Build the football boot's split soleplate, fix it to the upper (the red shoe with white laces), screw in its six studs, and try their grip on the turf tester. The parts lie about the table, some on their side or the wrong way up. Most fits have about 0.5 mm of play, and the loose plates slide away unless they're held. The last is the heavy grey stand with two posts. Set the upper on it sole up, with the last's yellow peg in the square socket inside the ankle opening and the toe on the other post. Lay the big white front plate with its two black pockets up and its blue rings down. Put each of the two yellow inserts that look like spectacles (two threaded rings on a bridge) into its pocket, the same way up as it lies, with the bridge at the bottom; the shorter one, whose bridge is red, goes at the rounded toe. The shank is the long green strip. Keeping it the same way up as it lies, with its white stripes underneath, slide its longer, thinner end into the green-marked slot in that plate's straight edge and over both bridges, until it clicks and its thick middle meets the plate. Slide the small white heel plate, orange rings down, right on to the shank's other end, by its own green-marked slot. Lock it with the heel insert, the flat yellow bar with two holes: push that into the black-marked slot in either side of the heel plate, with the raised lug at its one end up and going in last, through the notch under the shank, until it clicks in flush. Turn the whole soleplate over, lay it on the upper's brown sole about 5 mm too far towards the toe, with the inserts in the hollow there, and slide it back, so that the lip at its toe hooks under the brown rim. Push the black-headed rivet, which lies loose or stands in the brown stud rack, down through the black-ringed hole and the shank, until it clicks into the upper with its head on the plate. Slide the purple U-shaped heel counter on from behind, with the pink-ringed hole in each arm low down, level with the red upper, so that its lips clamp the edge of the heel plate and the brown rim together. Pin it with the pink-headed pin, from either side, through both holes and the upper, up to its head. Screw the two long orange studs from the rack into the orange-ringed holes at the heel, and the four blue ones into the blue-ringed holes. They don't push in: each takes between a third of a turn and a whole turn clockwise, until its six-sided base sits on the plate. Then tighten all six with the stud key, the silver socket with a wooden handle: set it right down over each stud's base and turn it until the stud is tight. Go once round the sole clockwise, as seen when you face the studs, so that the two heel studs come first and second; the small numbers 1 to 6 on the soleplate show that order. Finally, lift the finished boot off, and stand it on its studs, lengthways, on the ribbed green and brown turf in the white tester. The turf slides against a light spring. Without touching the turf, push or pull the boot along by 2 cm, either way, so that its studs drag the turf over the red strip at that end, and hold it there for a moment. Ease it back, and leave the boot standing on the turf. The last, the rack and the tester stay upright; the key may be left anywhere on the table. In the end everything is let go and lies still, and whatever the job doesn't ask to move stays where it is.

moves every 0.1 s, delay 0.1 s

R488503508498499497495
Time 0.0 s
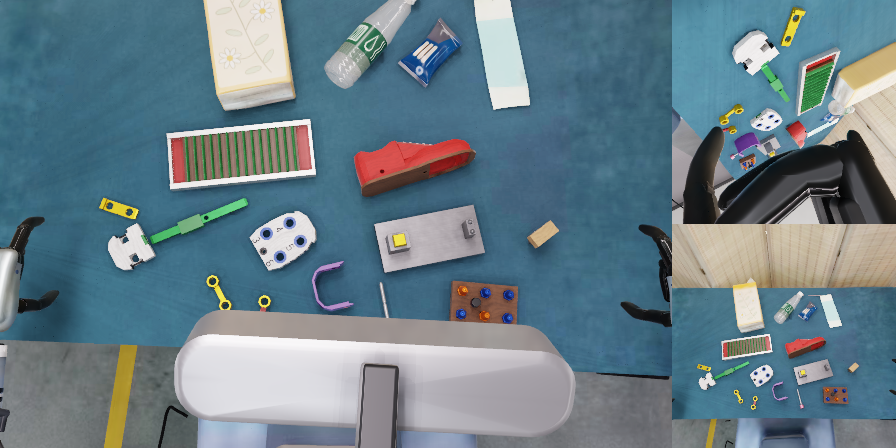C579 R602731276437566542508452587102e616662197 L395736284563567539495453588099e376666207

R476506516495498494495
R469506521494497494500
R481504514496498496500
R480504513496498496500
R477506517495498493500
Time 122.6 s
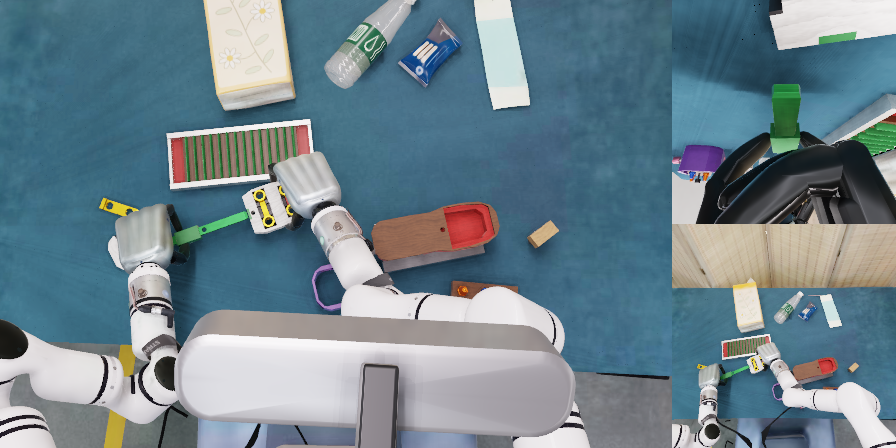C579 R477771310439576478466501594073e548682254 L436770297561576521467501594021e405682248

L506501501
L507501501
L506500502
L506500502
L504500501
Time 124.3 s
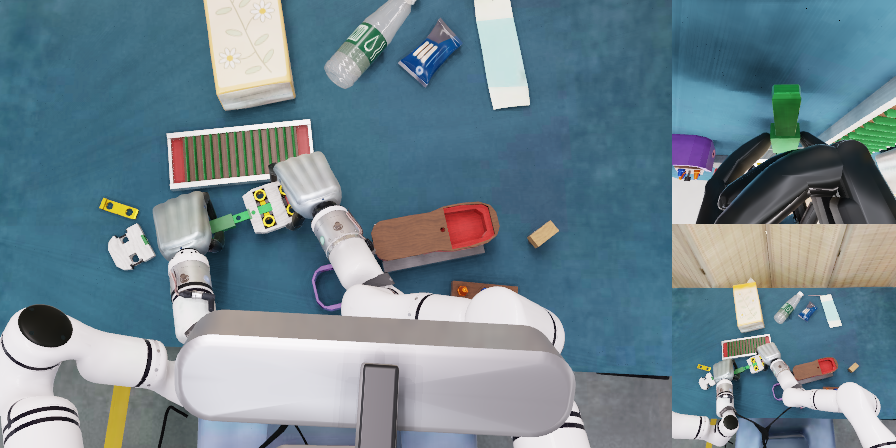C579 R477771310440577478466501594073e548682254 L451771302561576521466501594021e416686252

L508500503
L508500503
L507501502
L506501502
L506501502
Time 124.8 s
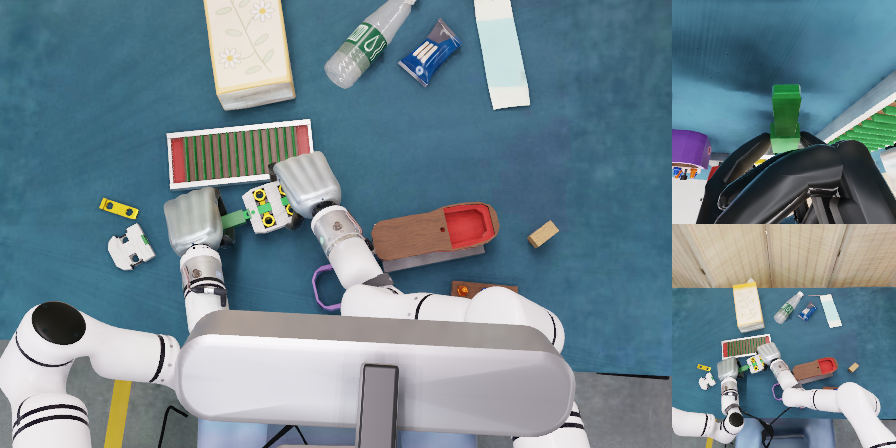C579 R477770310439576478467501594073e548682254 L455771303561576521466501594021e419687253

L507501502
L506501501
L503500500
hold
hold
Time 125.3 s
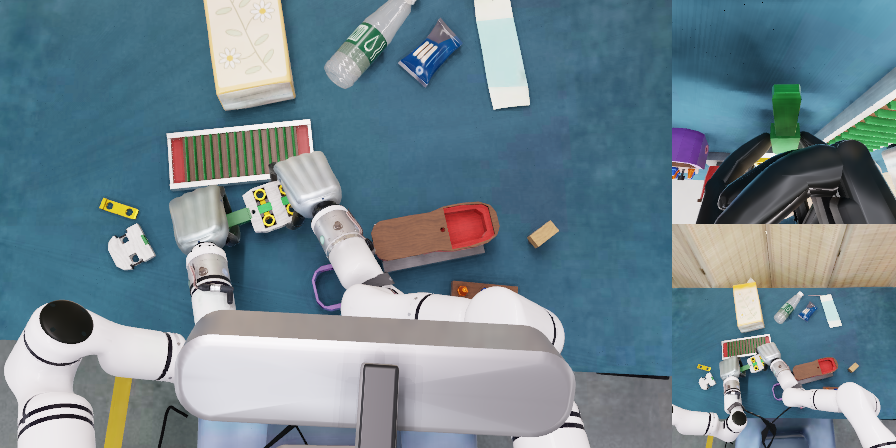C579 R477770311439577478467501594073e548682254 L456771304561577521466501594021e421687254

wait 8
L501500500499500499514
hold
L501499500500500500519
L497498500500500501510
R504499504 L494499500500499501506
R503499504 L495500500
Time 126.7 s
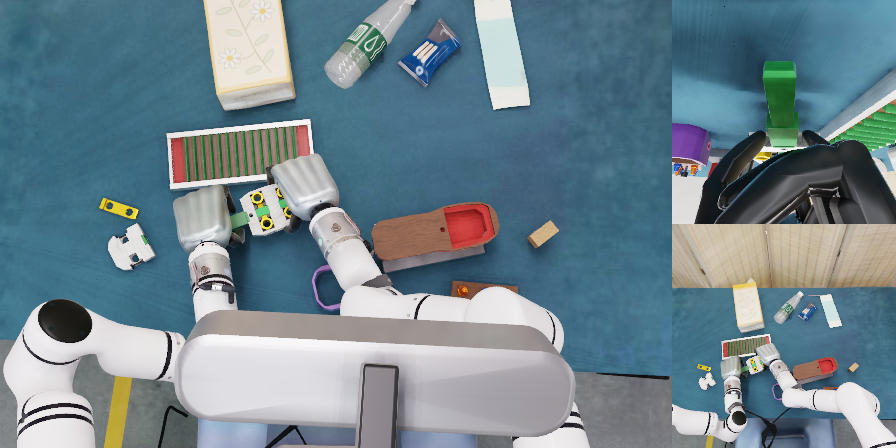C579 R476771309439576477466501594073e548682254 L458770304562576520467502595030e421686254

R503500503 L492489499
R502500502 L489478498
L486472500
L487472499
L491483500
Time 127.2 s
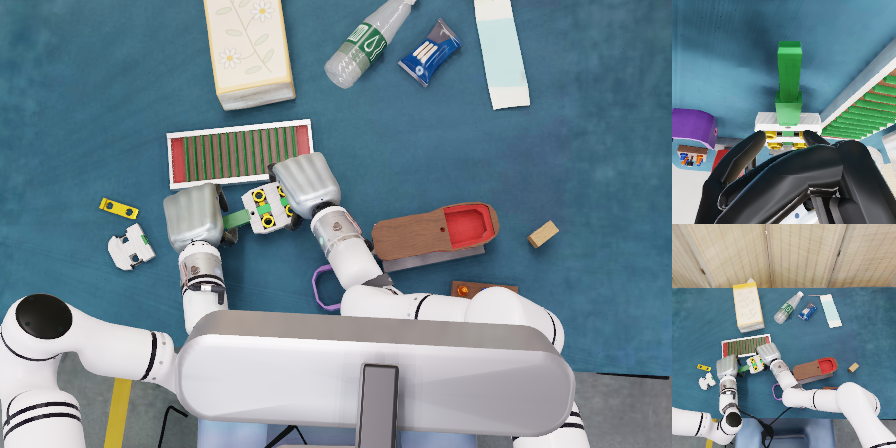C579 R477771310439576478466501594073e548682254 L456762303562576519468502595030e418682255

L493494501
L495500500
L495500500
L495500500
L495500500
L496500500
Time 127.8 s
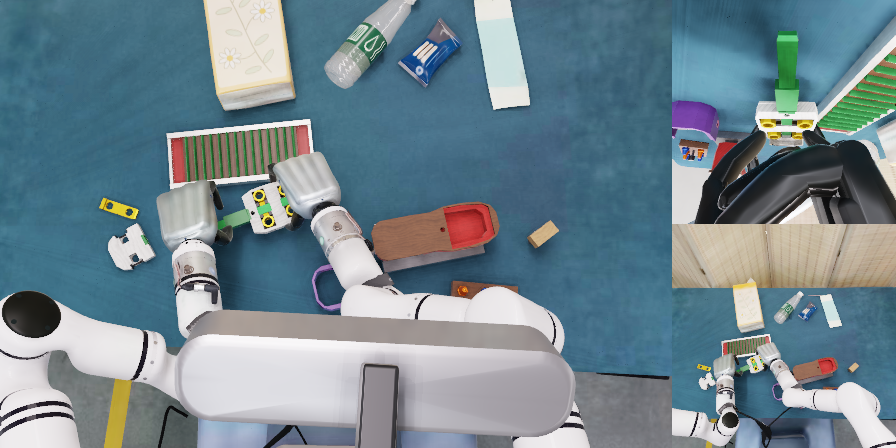C579 R477771310439576478466501594073e548682254 L455759303562576520467502594030e416679256

L498500500
hold
hold
hold
L485503497502498497516
L471506493504496494516
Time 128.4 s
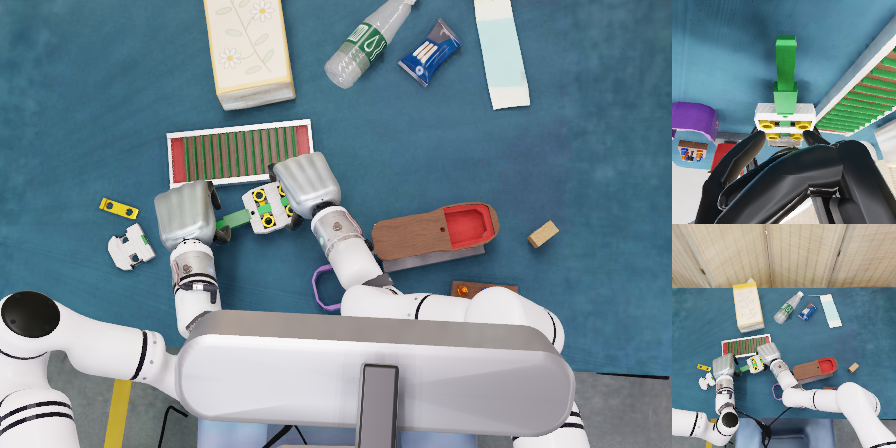C579 R477771310439576478466501594073e548682254 L453759303563575521466502594033e415679255

L462510489503496495510
L476507492502498497500
L475506493502498496516
L471507492504497493516
L462509489503496494510
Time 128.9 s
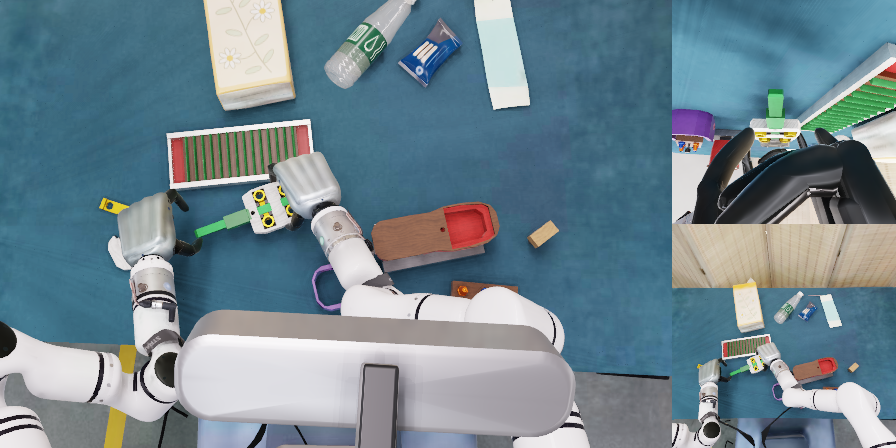C579 R477771310439576478466501594073e548682254 L439762300569567530460500592052e403680248

L475507492502497497500
L475506494502497497516
L473506493503497494516
L468508491503497495510
L474507493503498497500
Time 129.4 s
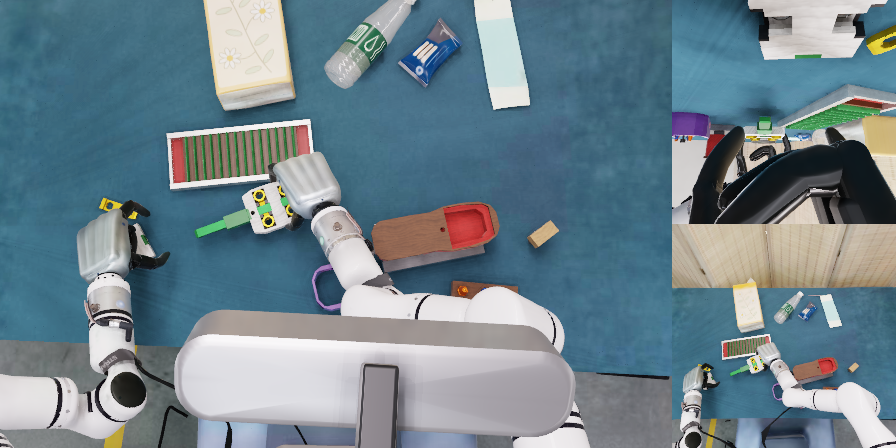C579 R477771310439576478466501594073e548682254 L425765297573557538454500589067e393680238

L485505495
L490506497501499499510
L492507498501499497510
L491509497500499498507
L493508497500500499500
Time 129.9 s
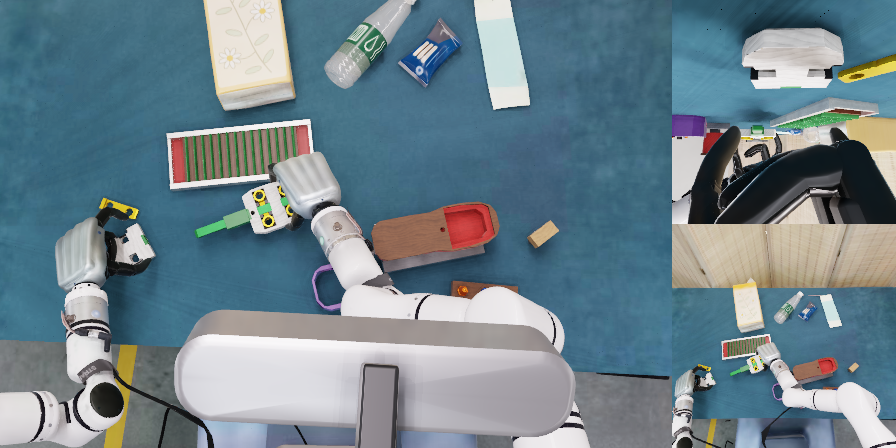C579 R477771310439576478466501594073e548682254 L417768295574553542451499587074e390680233

L495507498501500498500
L496507497
L496507497500500499500
L497506498501499499500
L498505498
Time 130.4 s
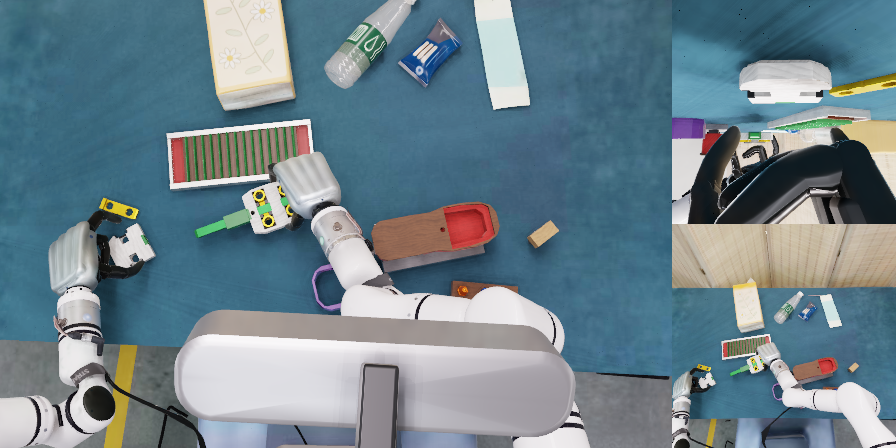C579 R477771310439576478466501594073e548682254 L413770295575551543450499587074e389682231

L500503499
hold
L502502499
L502501499
L502501499
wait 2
L503507500499500499500
L504512501
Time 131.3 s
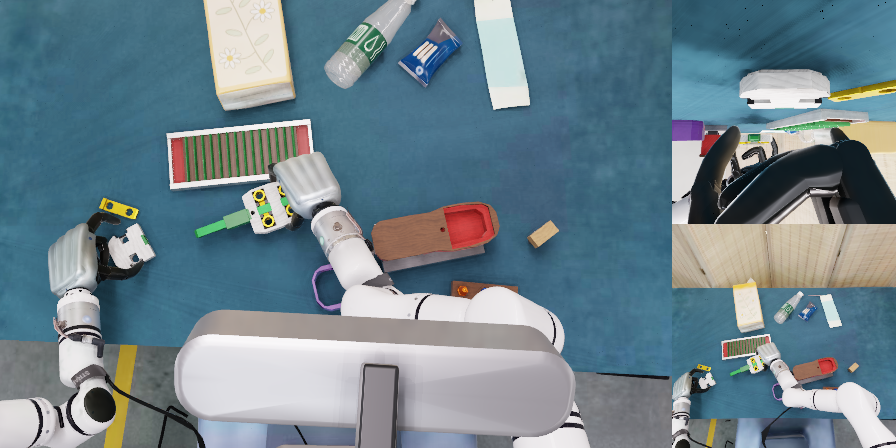C579 R477771310439576478466501594073e548682254 L413772294575550544450499587074e390683230

L504513502499500499500
L503510502
L501505502
L501504502
L501505502
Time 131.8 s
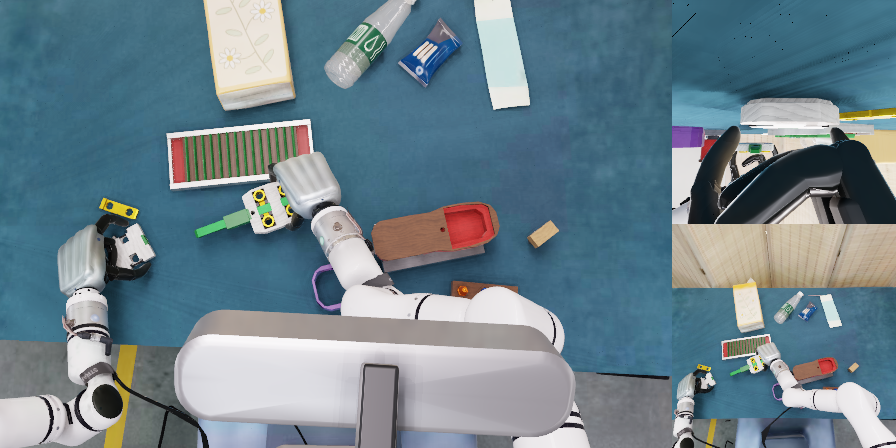C579 R477771310439576478466501594073e548682254 L415776295575550543450501587074e392687230

L503507502
L503507503
L502505503
L500502502500500500484
L500500501500500500484
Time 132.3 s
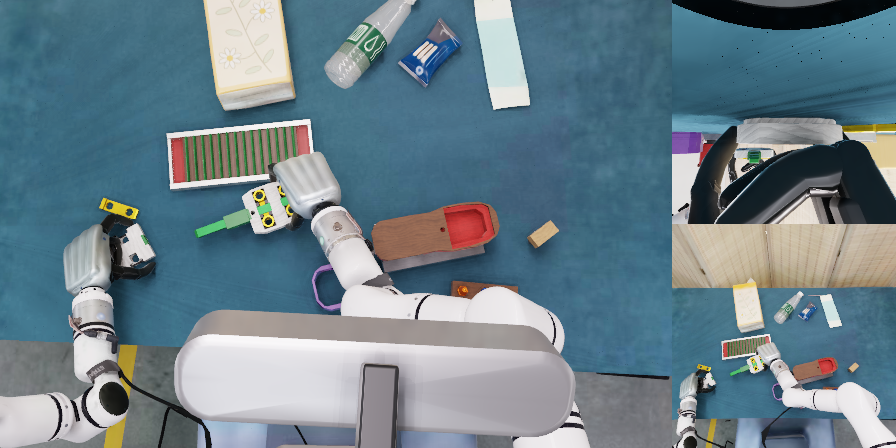C579 R477771310439576478466501594073e548682254 L416779295575550543450501587074e393689231

L500500501500500500492
hold
hold
hold
L499500500500500500480
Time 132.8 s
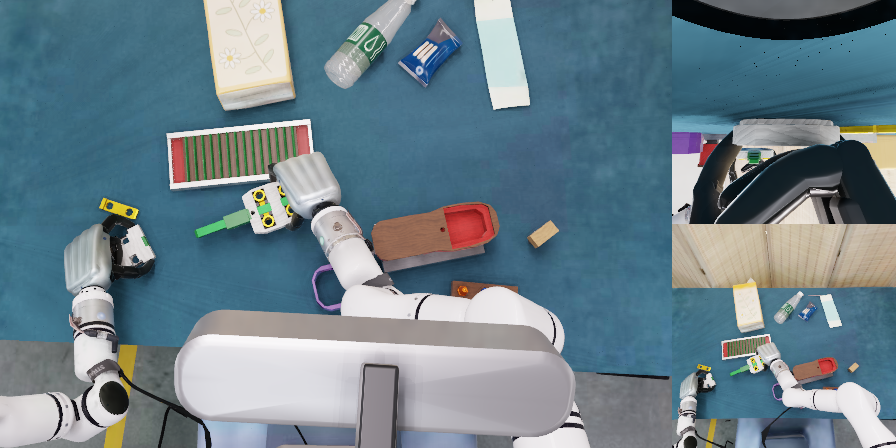C579 R477771310439576478466501594073e548682254 L416779296575550543450501587064e393689231

L499500500500500500480
L499500500500500500484
L499499500500500500484
L500500500500500500484
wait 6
L501483500
L503466500
L516472502501504499490
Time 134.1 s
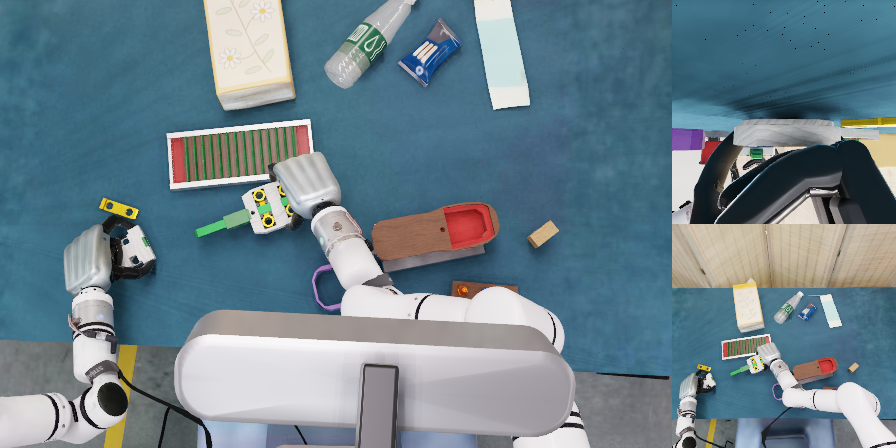C579 R477771310439576478466501594073e548682254 L417776295576550542451502587063e393687231

L526490501501508499490
L530500498501509499490
L525501498500507500490
L515500499500504500490
L512499501
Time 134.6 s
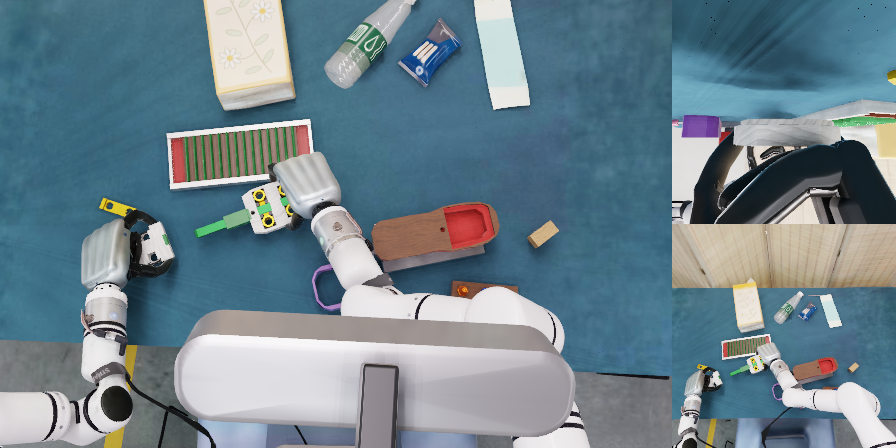C579 R477771310439576478466501594073e548682254 L427771295580549534460501592063e392684234

L512501501500502500490
L514501502
L511500502
L509500502500501499490
L508500501
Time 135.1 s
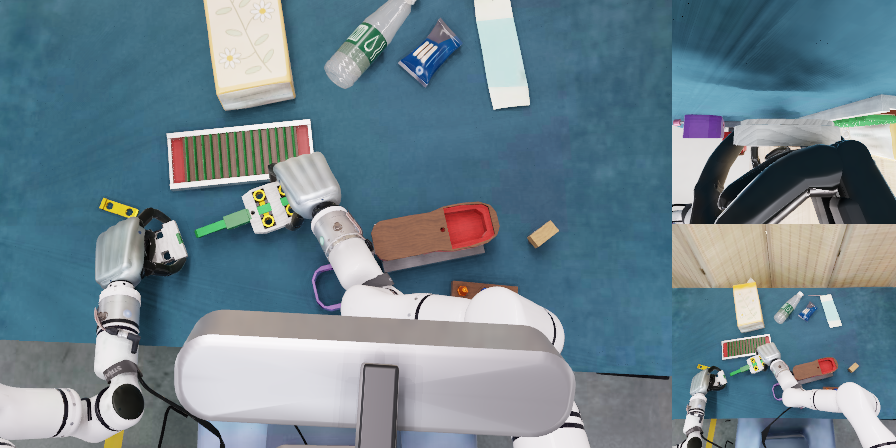C579 R477771310439576478466501594073e548682254 L432771295581549532462500593063e394686235

L508500501
L508500501500501500490
L506500501
L503500501
hold
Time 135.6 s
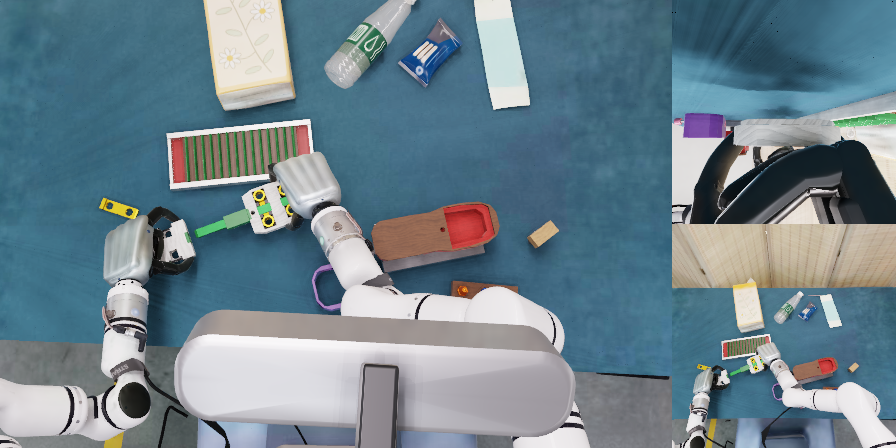C579 R477771310439576478466501594073e548682254 L436771296581549531464501593063e396686236

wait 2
L503499501
L506498503500501499490
L507498503
L506499502
L505499502
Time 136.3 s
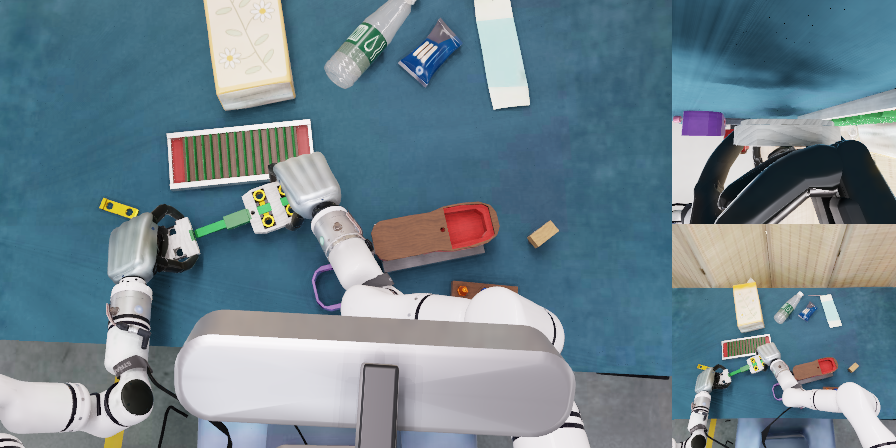C579 R477771310439576478466501594073e548682254 L438771297582548531465501594063e396686237

L506499502
L506500502
L506500502
L505500502
L505500502
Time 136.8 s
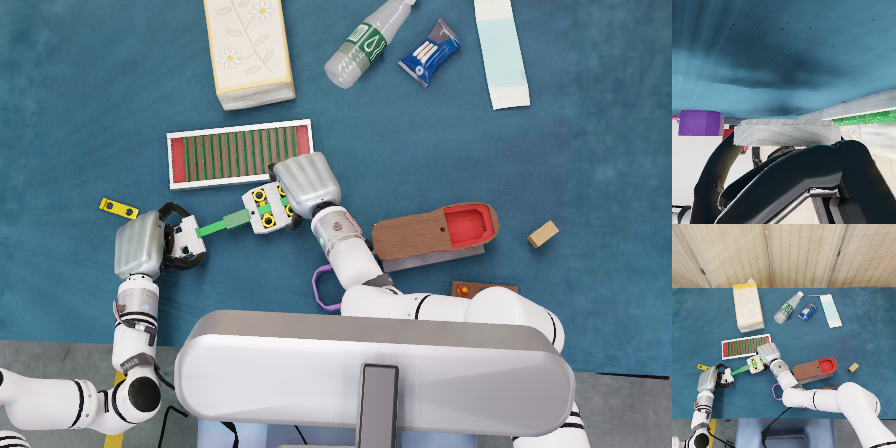C579 R477771310439576478466501594073e548682254 L440771297582548531465501593063e398687238

L505500502
L505500502
L503500501
hold
hold
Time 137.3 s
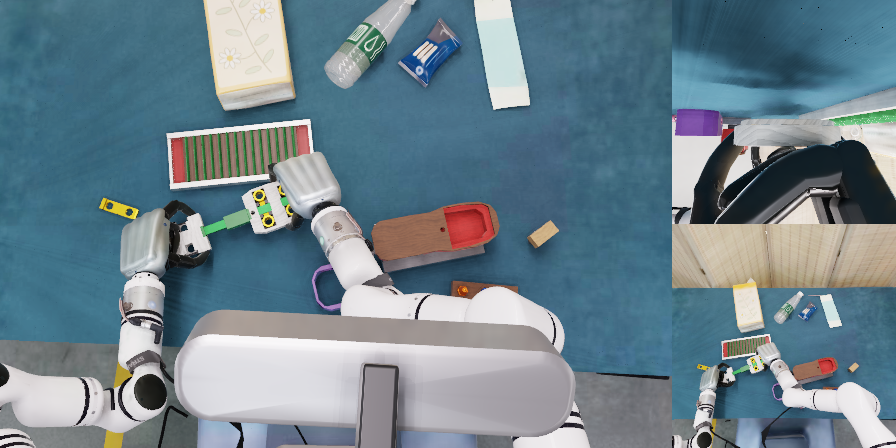C579 R477771310439576478466501594073e548682254 L442771298582548531465501593063e399688239

hold
L508500503
L513500505500499501490
L512499505
L510499504
L509499504
L509499504
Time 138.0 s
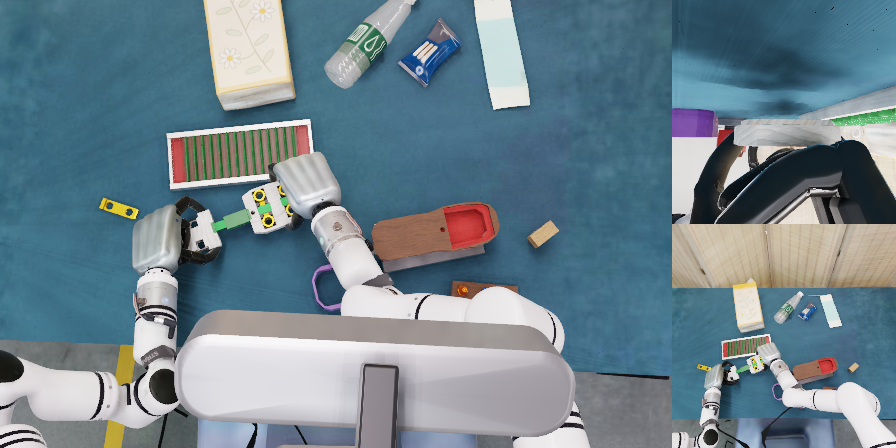C579 R477771310439576478466501594073e548682254 L447771300581549531464501593063e402690240

L507499503
L504500502
L504500502
L506500502
L507499503
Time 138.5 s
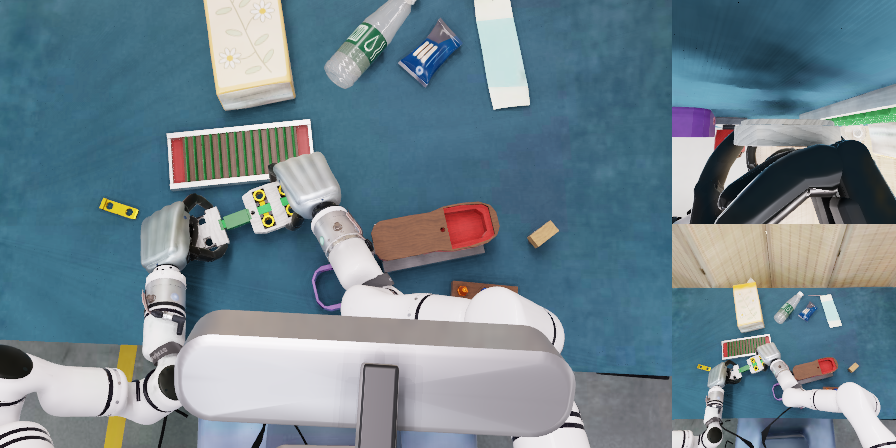C579 R477771310439576478466501594073e548682254 L450771301581549531464501593063e404691241

L504499502
L502499501
hold
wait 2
L501500500501500500514
hold
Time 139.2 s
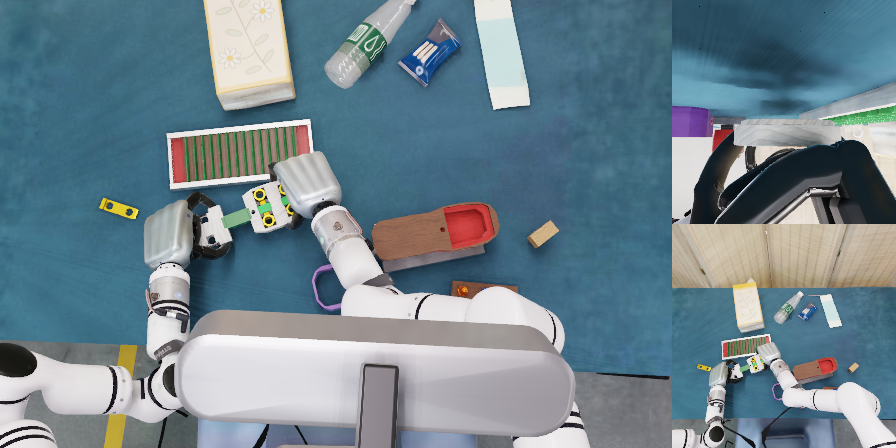C579 R477770310439577478467500594073e548682254 L451771301581549532463501593063e405691242

L501500500500500500496
L500501499499500500493
hold
hold
hold
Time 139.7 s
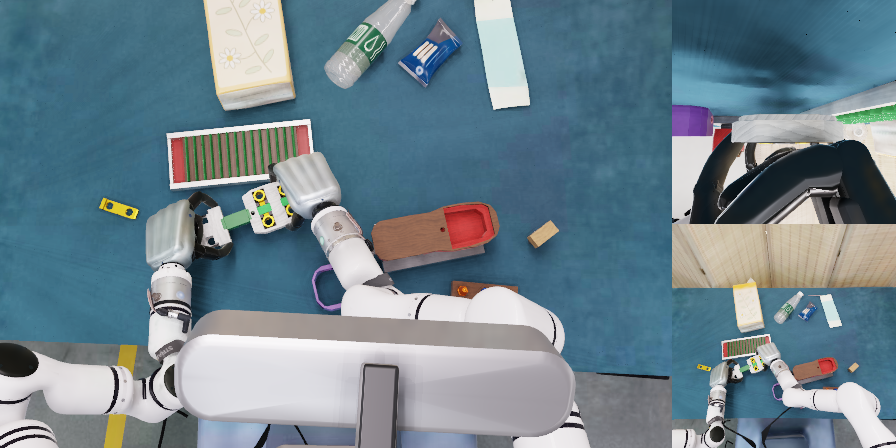C579 R477771310439576478466501594073e548682254 L451771301582549532464501593064e405691242

hold
L498500500500500500518
L499500500500500500518
L499500500500500500509
hold
hold
